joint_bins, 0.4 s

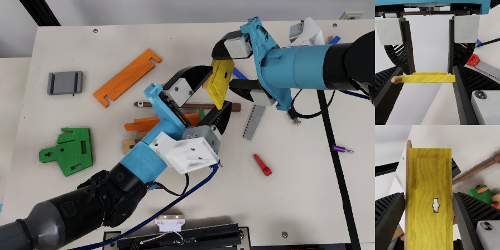R joints 6 84 -65 43 48 29, 364 -115 197, 45 56 -70, -50 -49 -71, 59. L joints -57 95 -43 -19 -45 58, 315 -87 213, 73 -68 -7, -51 -48 -71, 60. Camera 105 -31 619, 34 -1 -94, -3 -100 0

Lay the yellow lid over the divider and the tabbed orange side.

128 128 128 129 127 128 124 129 128 128 130 127 127 49
